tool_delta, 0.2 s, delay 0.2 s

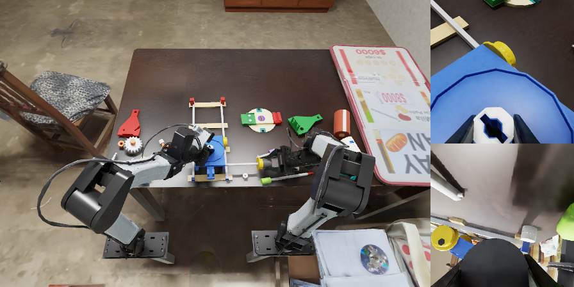R 213 780 376, -72 68 17, 5 29 -96, 40. L -13 764 429, 58 62 54, 75 -14 -65, 28. Camera 843, 1 86 51, 100 -2 0

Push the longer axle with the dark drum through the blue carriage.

R489499512500499500460 L500500500500500500472
